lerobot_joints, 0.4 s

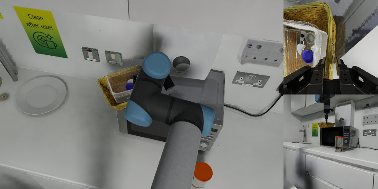R joints -187 -79 86 -113 -74 45, 651 128 327, 29 24 -93, -71 -60 -38, 21. Camera 135 1 1025, 60 14 -79, 22 -97 0
{"j1.pos": -186.5, "j2.pos": -78.6, "j3.pos": 86.4, "j4.pos": -113.3, "j5.pos": -74.2, "j6.pos": 45.4, "grip.pos": 25}

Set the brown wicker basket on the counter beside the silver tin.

{"j1.pos": -186.4, "j2.pos": -78.2, "j3.pos": 86.8, "j4.pos": -113.9, "j5.pos": -74.4, "j6.pos": 45.5, "grip.pos": 24}
